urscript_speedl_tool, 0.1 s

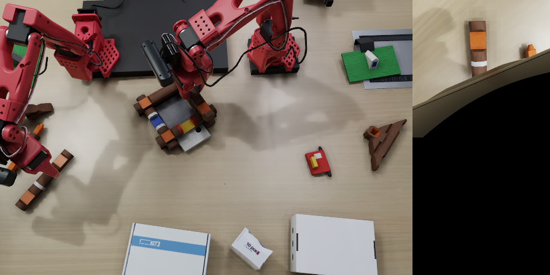R -296 602 177, -1 100 -2, -79 1 61, 33. L -34 596 322, 0 100 -1, 84 1 54, 19. Camera 641, -1 93 36, 100 1 0

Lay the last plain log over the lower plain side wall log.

speedl(in_tool([0.004, -0.001, 0.032, 0.00, 0.00, 0.00]), a=5) # right
rq_move(180) # right
speedl(in_tool([0.005, 0.003, 0.015, -0.12, -0.01, 0.00]), a=5) # left
rq_move(242) # left
